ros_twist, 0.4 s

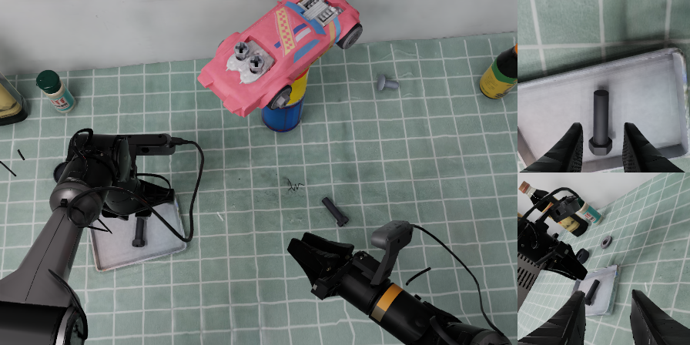R 245 -31 149, 67 69 -26, 34 -60 -72, 27. L 342 225 62, -7 1 -100, -10 -100 0, 23. Camera 91 49 953, 32 -3 -95, -10 -100 0

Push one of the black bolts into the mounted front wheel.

right_twist: {linear: {x: 0.000, y: 0.000, z: 0.000}, angular: {x: 0.00, y: 0.00, z: 0.00}}
right_gripper: {position: 0.027}
left_twist: {linear: {x: -0.006, y: 0.008, z: -0.075}, angular: {x: -0.02, y: -0.01, z: 0.02}}
left_gripper: {position: 0.023}
